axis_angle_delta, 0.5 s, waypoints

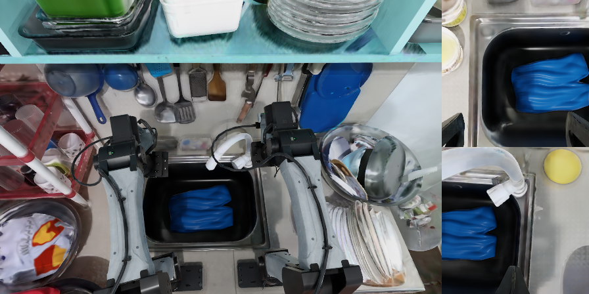R 278 -136 405, 45 3 -89, 6 -100 -1, 0. L 270 193 385, 44 -1 -90, -1 -100 0, 77. Camera -88 13 1002, 56 -4 -83, -5 -100 1

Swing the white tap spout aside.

right position: 1.0 5.0 -2.5; rotation: -0.07 -0.11 -0.99 3.7
left position: -0.8 0.0 -6.9; rotation: -0.02 0.58 0.81 3.6; gripper: 5.9
